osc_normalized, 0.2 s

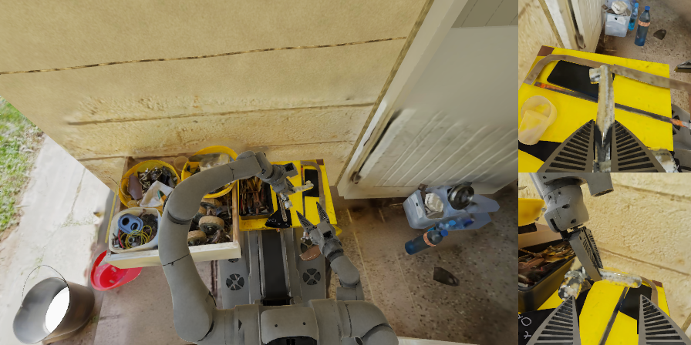R 422 -162 125, 91 23 -35, 30 -94 15, 85. L 535 -109 100, 8 -48 -87, -99 -17 1, 22. Camera 5 53 1199, 50 -1 -87, -6 -100 -2

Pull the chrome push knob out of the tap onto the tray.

[0.037, 0.057, 0.010, 0.030, 0.006, 0.026, -0.44, 0.047, 0.025, 0.033, -0.003, -0.008, 0.048, 1.00]
